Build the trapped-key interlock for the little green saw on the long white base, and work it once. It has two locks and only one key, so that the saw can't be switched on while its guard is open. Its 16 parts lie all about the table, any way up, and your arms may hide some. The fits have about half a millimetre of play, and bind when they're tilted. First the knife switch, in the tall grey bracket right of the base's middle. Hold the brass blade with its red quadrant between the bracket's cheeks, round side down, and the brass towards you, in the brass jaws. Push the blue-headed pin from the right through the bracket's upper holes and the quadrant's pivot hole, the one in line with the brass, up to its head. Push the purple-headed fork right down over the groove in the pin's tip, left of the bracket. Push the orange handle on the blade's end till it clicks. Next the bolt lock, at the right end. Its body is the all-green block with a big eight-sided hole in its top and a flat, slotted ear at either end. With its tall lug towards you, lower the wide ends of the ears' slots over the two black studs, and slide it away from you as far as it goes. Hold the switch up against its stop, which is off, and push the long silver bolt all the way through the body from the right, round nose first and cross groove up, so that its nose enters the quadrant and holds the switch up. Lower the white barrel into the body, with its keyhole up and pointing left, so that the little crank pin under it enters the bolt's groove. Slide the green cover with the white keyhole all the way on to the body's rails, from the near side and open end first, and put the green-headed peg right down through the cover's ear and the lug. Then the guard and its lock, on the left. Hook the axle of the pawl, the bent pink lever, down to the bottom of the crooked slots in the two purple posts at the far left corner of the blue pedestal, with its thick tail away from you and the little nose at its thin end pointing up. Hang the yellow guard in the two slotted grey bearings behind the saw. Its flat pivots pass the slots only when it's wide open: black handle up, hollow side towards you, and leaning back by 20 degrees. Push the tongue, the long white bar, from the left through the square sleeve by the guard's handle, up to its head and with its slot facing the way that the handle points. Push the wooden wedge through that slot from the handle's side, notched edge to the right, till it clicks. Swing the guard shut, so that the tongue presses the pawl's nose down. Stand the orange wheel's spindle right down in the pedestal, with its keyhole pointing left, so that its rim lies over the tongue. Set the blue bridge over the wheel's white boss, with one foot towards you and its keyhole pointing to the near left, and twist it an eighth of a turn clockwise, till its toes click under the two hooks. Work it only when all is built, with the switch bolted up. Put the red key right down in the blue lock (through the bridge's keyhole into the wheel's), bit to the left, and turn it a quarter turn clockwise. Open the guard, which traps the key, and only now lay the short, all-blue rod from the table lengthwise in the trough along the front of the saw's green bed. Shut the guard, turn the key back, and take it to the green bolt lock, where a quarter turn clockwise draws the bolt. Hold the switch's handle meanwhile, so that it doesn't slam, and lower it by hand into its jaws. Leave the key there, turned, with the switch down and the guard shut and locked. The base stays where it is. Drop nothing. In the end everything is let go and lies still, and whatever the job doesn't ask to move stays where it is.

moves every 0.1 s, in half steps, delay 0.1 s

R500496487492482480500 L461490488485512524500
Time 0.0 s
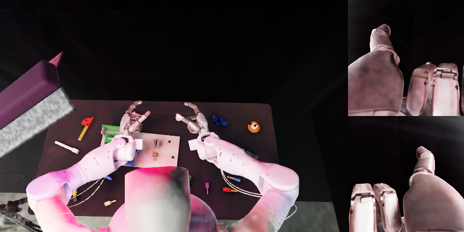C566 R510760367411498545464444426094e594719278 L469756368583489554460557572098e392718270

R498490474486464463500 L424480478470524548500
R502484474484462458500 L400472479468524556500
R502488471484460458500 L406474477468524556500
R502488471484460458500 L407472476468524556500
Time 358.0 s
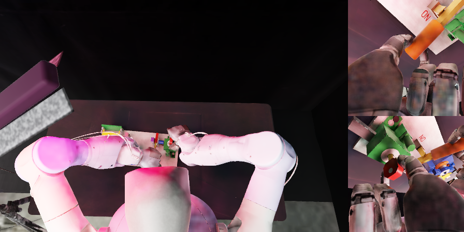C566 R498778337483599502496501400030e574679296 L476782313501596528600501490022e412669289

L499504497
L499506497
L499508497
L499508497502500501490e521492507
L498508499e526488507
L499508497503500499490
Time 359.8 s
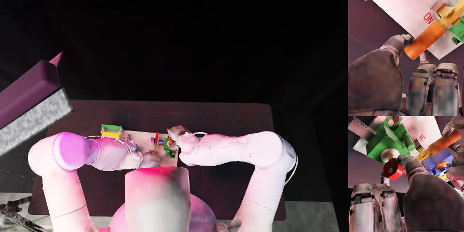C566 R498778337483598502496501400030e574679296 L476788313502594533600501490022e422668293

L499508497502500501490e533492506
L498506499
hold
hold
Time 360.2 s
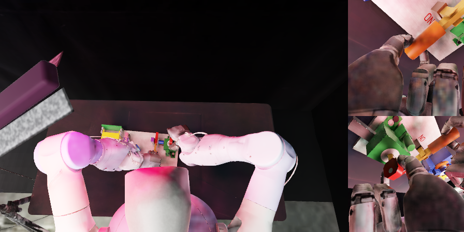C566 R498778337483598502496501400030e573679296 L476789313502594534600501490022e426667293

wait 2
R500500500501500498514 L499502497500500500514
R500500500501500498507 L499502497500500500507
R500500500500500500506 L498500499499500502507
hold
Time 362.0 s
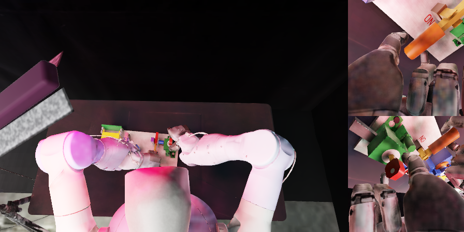C566 R499778337483599502496501400044e570674296 L475789313501594533599502490037e427666293

R501488498 L501488498
R501476498 L503476495
R503462499e488452489 L504464493
R504454500e482440483 L502454492
R502472501 L500472496
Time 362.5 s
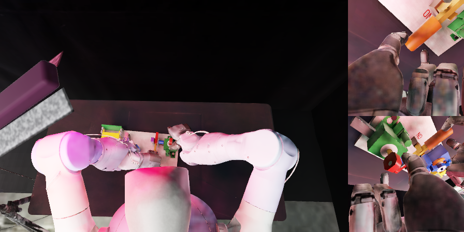C566 R499772337483599502496501400044e569669295 L476783312501594533599502490037e427662291

R503494499 L500494500
hold
hold
hold
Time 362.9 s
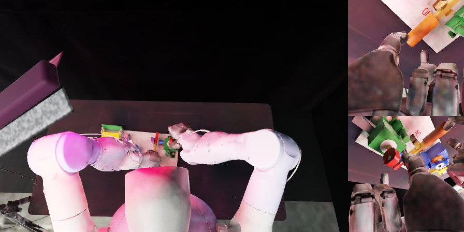C566 R499769337483599502496501400044e569665294 L476781311501594533599502490037e427659290

hold
hold
hold
hold
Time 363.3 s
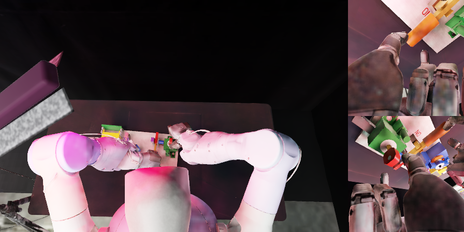C566 R499769337483599502496501400044e569665294 L476781311501594533599502490037e427659290

hold
hold
hold
hold
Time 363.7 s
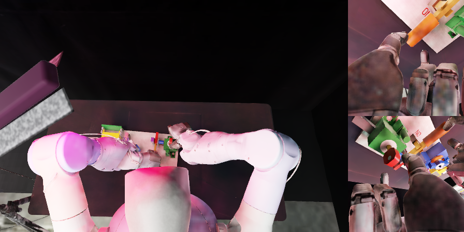C566 R499769337483599502496501400044e569665294 L476781311501594533599502490037e427659290

hold
hold
hold
hold
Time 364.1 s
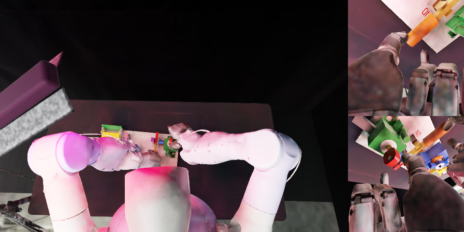C566 R499769337483599502496501400044e569665294 L476781311501594533599502490037e427659290

done
